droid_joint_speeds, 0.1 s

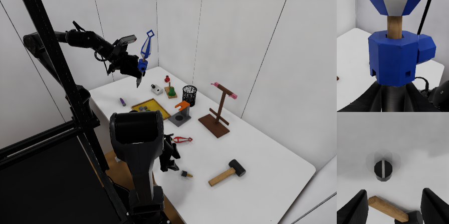R joints 59 87 -29 -42 52 -44, 185 -217 73, 39 -35 -85, 71 71 3, 47. L joints -52 61 -58 -34 25 30, 184 -3 376, 36 -87 -35, -89 -42 15, 18. Camera -83 -512 696, 46 59 -67, 79 -61 0

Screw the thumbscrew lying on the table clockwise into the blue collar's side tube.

[-0.02, 0.12, -0.03, 0.06, 0.02, 0.03, 0.52, 0.00, 0.00, 0.00, 0.00, 0.00, 0.00, 1.00]
